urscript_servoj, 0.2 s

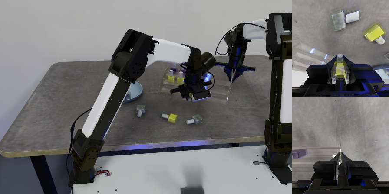R joints 1 111 91 -58 5 27, 417 -314 79, 17 -8 -98, -46 -89 0, 4. L joints -58 126 104 -49 -18 119, 318 -93 62, 40 -9 -91, -8 99 -14, 15. Camera -478 156 581, 84 -7 -53, -9 -100 -1
servoj([0.0096, 1.9415, 1.5926, -1.0099, 0.0805, 0.4722]) # right
rq_move(244) # right
servoj([-1.0067, 2.2019, 1.8164, -0.8509, -0.3181, 2.0805]) # left
rq_move(211) # left

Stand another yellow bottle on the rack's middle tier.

rq_move(255) # right
servoj([-1.0105, 2.1953, 1.8161, -0.8460, -0.3294, 2.0714]) # left
rq_move(255) # left
